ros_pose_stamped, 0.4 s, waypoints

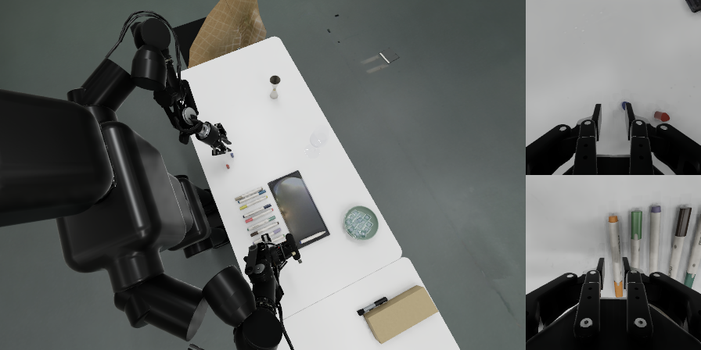R 286 -286 38, 11 0 -99, 7 100 1, 24. L 292 169 74, 40 -19 -90, -43 -90 0, 29. Camera 266 -243 1012, 11 25 -96, 91 -41 0
right_pose: {position: {x: 0.2862, y: -0.2855, z: 0.0382}, orientation: {x: 0.036, y: 0.998, z: 0.004, w: 0.056}}
right_gripper: {position: 0.0237}
left_pose: {position: {x: 0.2922, y: 0.1692, z: 0.0741}, orientation: {x: 0.950, y: -0.217, z: 0.220, w: 0.049}}
left_gripper: {position: 0.0295}

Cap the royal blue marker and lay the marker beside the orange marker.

right_pose: {position: {x: 0.3228, y: -0.2928, z: 0.0531}, orientation: {x: 0.324, y: 0.943, z: 0.033, w: 0.075}}
right_gripper: {position: 0.0244}
left_pose: {position: {x: 0.2923, y: 0.1693, z: 0.0741}, orientation: {x: 0.950, y: -0.216, z: 0.220, w: 0.049}}
left_gripper: {position: 0.0305}
